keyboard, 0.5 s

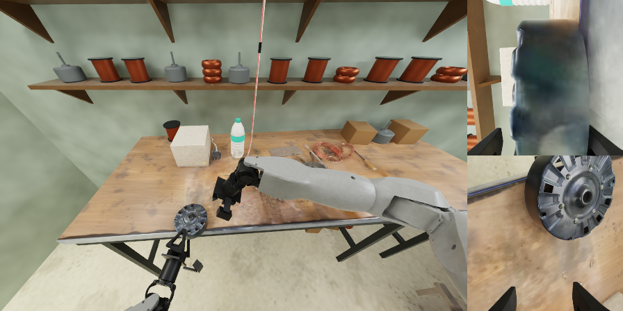R -60 487 308, -48 88 7, -87 -48 12, 39. L -199 612 227, 18 0 98, 0 100 0, 57. Base. Camera 638, 0 64 77, 100 0 0

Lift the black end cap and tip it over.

R> x1 L> f1 w2 x57
